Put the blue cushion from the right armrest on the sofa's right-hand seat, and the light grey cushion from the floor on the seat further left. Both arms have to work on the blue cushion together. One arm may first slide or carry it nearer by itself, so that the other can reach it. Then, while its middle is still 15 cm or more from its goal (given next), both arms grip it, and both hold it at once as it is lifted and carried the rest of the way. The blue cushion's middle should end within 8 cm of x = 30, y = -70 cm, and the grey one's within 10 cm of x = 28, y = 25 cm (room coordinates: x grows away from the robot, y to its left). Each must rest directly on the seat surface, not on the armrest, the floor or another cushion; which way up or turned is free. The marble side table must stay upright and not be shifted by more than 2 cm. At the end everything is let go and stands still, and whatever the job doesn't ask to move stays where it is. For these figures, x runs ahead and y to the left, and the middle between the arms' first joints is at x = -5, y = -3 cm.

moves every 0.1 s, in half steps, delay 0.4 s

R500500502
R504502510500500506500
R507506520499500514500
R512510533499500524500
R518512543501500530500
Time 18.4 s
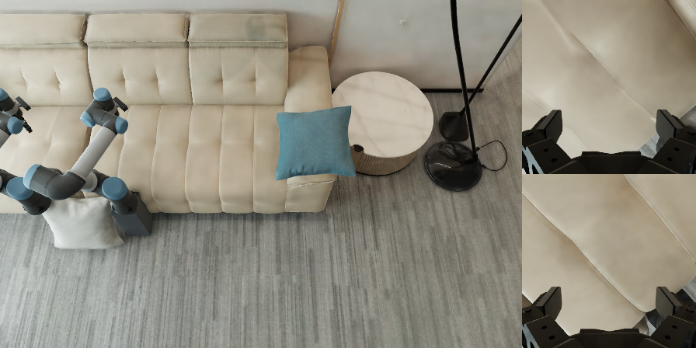C563 R312999577498600498573500432085 L187999578499600500573501432085

R527512555504500536500
R539510566508502542500
R554508577514504547500
R574504586520506551500
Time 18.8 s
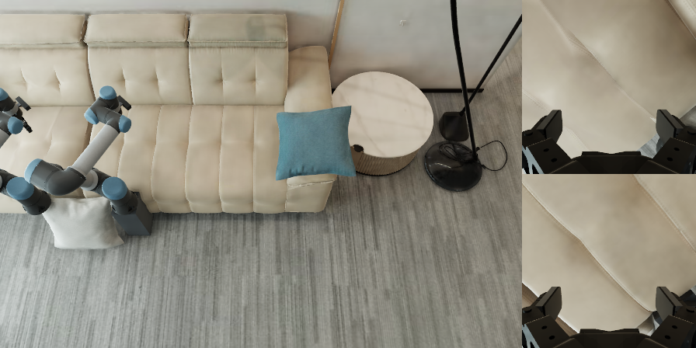C563 R314999581489599498573507432085 L187999578499600500573501432085

R596500593528510551500
R622496594536516552500
R652494591544524548500
R686492585552530544500
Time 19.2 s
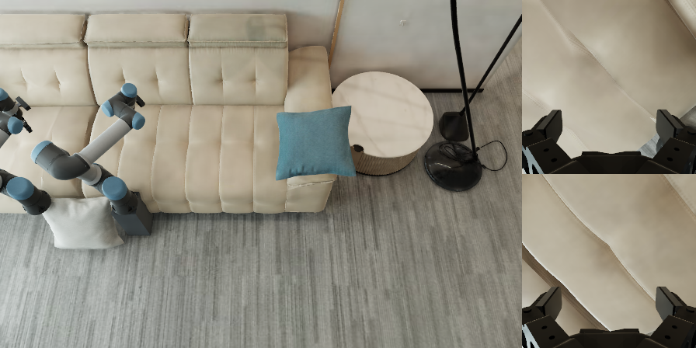C563 R322999593464593505567530432085 L187999578499600500573501432085

R719492572558536539500
R752494550563544531500
R781498521565552523500
R807504486565560515500
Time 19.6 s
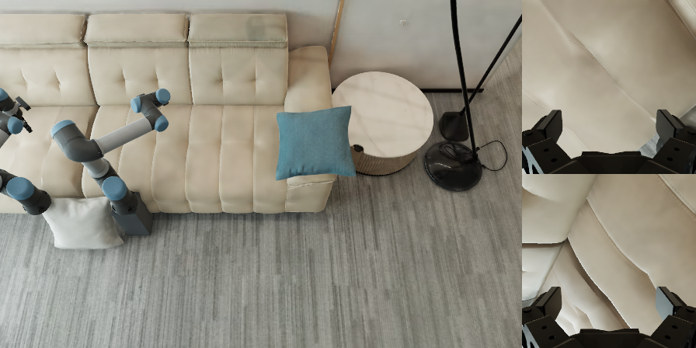C563 R345999610439574530546563437085 L187999578499600500573501432085

R703506479542540508500
R712512454540544502500
R738518421540552498500
R716518426536548498500
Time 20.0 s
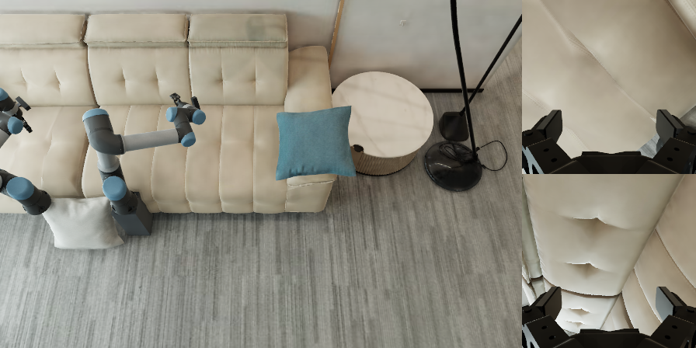C563 R390999618443543570517590460085 L187999578499600500573501432085

R711526398532552496500
R727536362532560492500
R702534373526552491500
R685540355523552489500
